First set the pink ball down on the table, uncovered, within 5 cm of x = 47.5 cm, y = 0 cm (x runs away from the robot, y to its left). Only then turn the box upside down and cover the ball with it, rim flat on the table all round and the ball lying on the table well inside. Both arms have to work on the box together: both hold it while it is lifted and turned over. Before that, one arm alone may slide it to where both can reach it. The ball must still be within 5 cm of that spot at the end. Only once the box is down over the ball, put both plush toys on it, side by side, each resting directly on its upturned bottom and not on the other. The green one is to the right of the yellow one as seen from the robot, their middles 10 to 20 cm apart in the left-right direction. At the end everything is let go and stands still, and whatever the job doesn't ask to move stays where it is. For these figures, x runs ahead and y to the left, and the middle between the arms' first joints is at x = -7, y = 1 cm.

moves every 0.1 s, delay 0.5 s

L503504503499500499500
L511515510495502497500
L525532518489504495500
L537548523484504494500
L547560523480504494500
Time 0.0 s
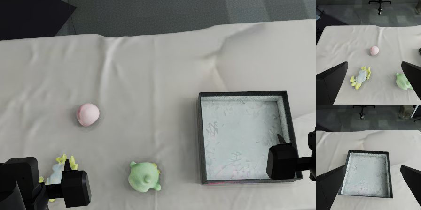C568 R571654292492566575599501510087 L447653277491566575599502510087

L554568518478504496500
L558574509477505498500
L557574500478504500500
L552569493480503502500
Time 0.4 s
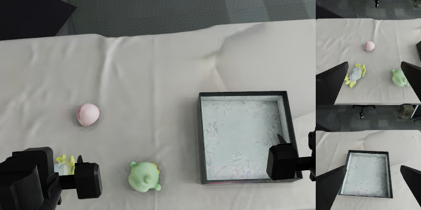C568 R571654292492566575599501510086 L454662282497574567600498507086

L544560488483502503500
L533546488487502503500
L519528492492501502500
L507510497
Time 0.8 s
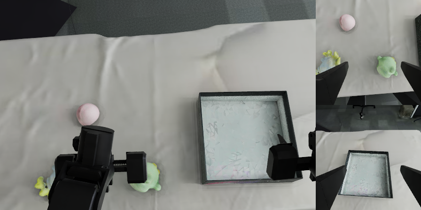C568 R571654292492566575600501510086 L476690287504591541600495501086

hold
hold
hold
hold
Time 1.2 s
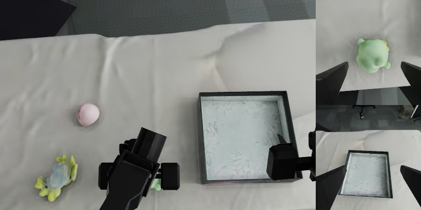C568 R571654292492566575600501510086 L492712282501598520600500499086

R500501502
R502502507498500499500
R504505514495501499500
R505508521493501498500
R507513527491501498500
R510517533490501498500
R513523537489501498500
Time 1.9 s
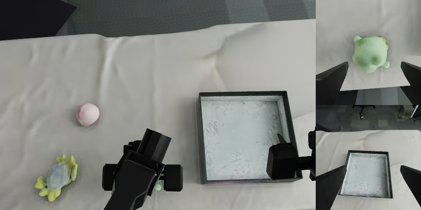C568 R571654293492566575600501510086 L493714281500598519600500499086

R515529539488501498500
R517535538487501498500
R518540538486501498500
R520545536486501499500
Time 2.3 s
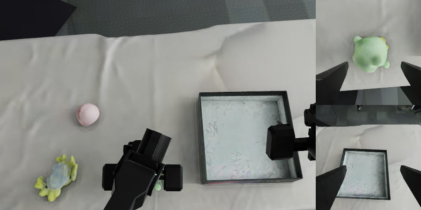C568 R574659302495574567600499508086 L492714281500598519600500499086

R521548532486501500500
R521550528487501500500
R519550523488500500500
R518548517489500500500
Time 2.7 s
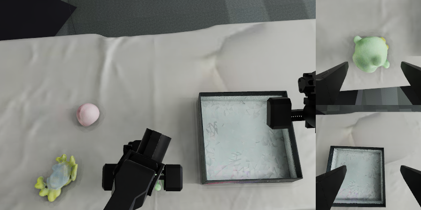C568 R580671317498584553600498506086 L492714281500598519600500499086

R516542513490500501500
R513535509492501501500
R510528505494501501500
R506516503
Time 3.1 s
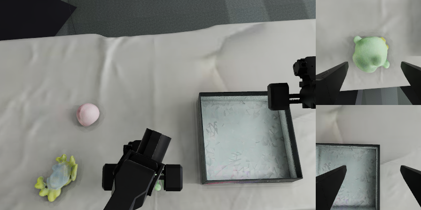C568 R588691329500593536600498505086 L492714281500598519600500499086

R502505502
hold
hold
hold
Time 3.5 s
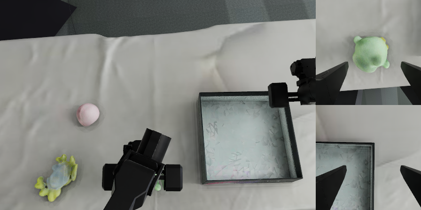C568 R594708334499597524600500505086 L492714281500598519600500499086

hold
R500506502500500500495 L499504500
R499511504500499500495 L499508501
R499514504500499500490 L499510501
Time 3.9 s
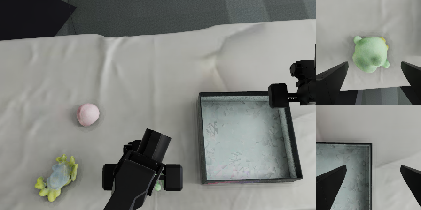C568 R595711334499597522600500504086 L492714281500598519600500499086

R499512504500500500490 L499507501
R499512504500500500490 L499507501
R499513504500500500490 L500508501
R499514504500500500495 L500510501
R499512504499500500490 L499508501
R499506502500500500490 L500510502
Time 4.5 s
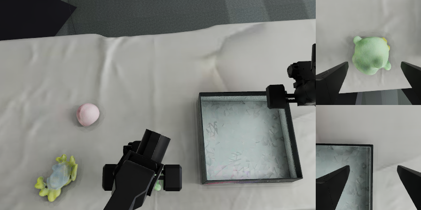C568 R595715335499597522600500505072 L492716282500598519600500499086

R500501501500500500490 L500513503
R500500499500500500490 L500512503
R500498500500500500490 L500512502
L500513503
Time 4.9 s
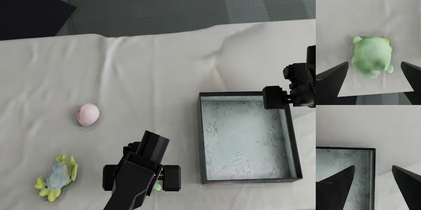C568 R594720337499597522600500506056 L492719282500598519600500499086

L500513502
R500501500500500500490 L500507501500500500495
R500501500500500500495 L501502500500500500495
R500500500500500500490 L500500501501500500490
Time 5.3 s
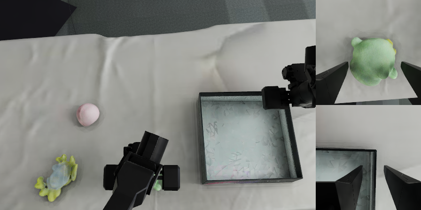C568 R594721337499598522600500506034 L492724283500598519600500499086

R500500500500500500490 L500500500500500500490
R500500500500500500490 L500500500500500500495
R500500500500500500494 L501500500500500500490
R500500500500500500492 L500500500500500500495
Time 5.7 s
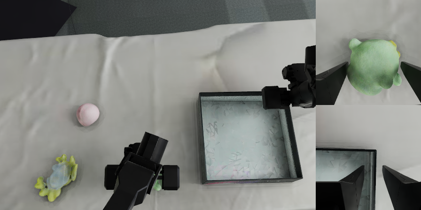C568 R594721337499598522600500506027 L492727284500598519600500499082

R500499500500500500496 L500500500500500500495
L500500500500500500490
L500500500500500500495
L500500500500500500495
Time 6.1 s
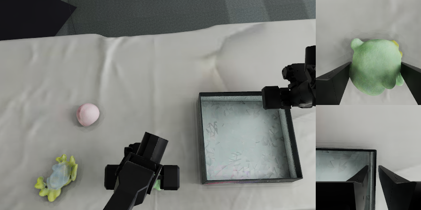C568 R594721337499598522600500506009 L492727284500598519600500499073

L500500500500500500490
R500500500500500500505 L500500500500500500495
L500500500500500500495
R495500496499499500500 L500494500500500500495
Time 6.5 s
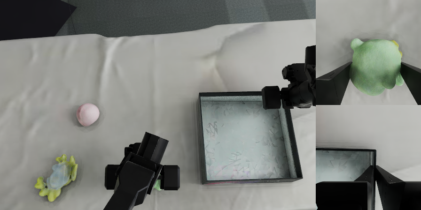C568 R594721337498598522600500506002 L492727284500598519600500499071

R490501492 L500489500500500500505
R488502490498498500500 L500486500
R488501491498498500500 L500486500
R493501494 L500491500
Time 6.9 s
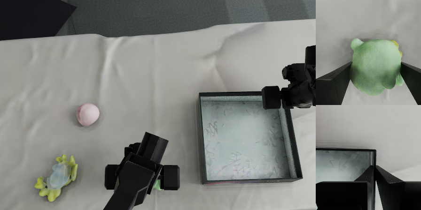C568 R594721337498598522600500506002 L492727284500598519600500499070

R491501493498498500500 L500490500
R490500492498498500500 L500489500
R488500491498498499500 L500486500
R487502490498498500500 L500485500
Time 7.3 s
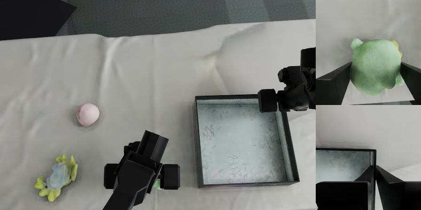C568 R591721335498598521600501507002 L492724284500598519600500499070

R493501493 L500491500
R493502493498499500500 L500496501
R490501492498498499500
R487501490498497499500
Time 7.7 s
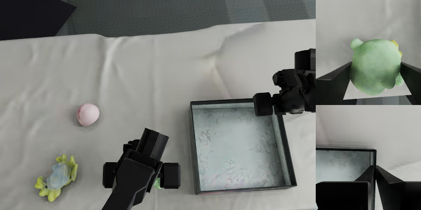C568 R587721332498598518600501510002 L492719284500598519600500499070

R488501490498498500500
R492501493
R492501494498499500500
R490502491498498500500
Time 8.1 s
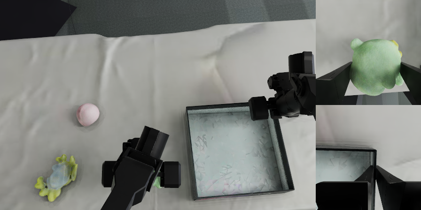C568 R584721329498599516599500512002 L492716284500598519600500499070

R488501490498497500500
R488502490498498499500
R492501493
R493501493498499500500
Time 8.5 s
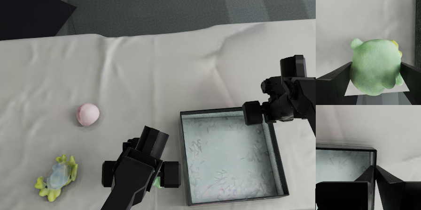C568 R580721326498599514599500513002 L492716284500598519600500499070

R492501493498498500500
R491502492
R492501493498499500500
R493501493
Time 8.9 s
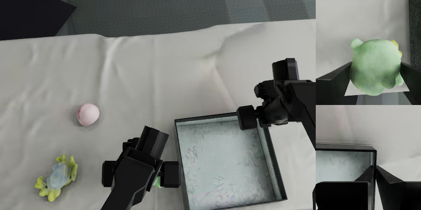C568 R576721322498599512599500516002 L492716284500598519600500499070

R494501494498499500500
R495502495
R495502496
R495501495499499500500
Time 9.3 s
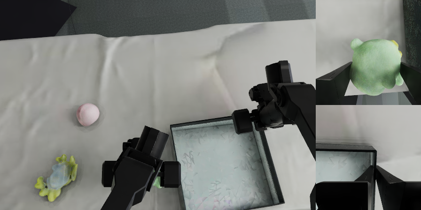C568 R573721320498599510598500518002 L492716284500598519600500499070

R495502495
R496502495
R496502496499499500500
R496502496
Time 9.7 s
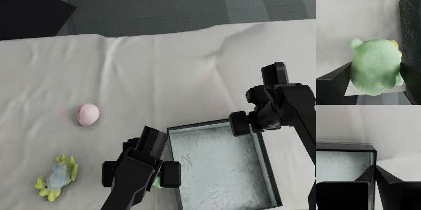C568 R571721318498600509598500519002 L492716284500598519600500499070

R496502496
R495501496499499500500
R496502496
R497502496498499499500
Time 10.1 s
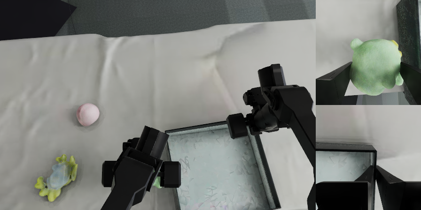C568 R569721317498600508598500520002 L492716284500598519600500499070

R496501496
R495501496
R495502496
R498502497
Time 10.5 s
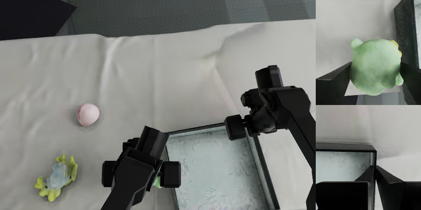C568 R568721316498600507598500521002 L492716284500598519600500499070

R499502498
R500502498
R500501498
R499502499
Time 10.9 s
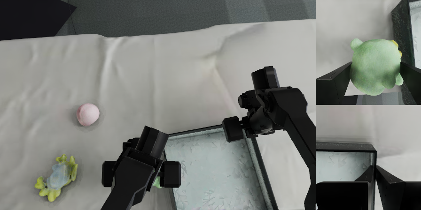C568 R566720314499600506598499522002 L492716284500598519600500499070

R499502499
R499501499
L496500503
L484497513500499500500
L466495527500497500500
L449493537499496500500
L432492541499496501500
L418491540500495501500
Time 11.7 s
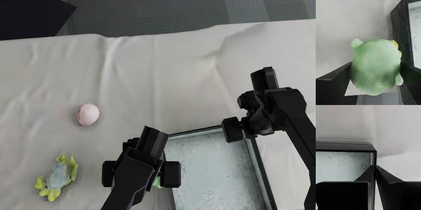C568 R566720314499600507598499522002 L491716284500598519600500499070

L407491533500495501500
L401492524500495500500
L400493514500495500500
L405494504501495500500
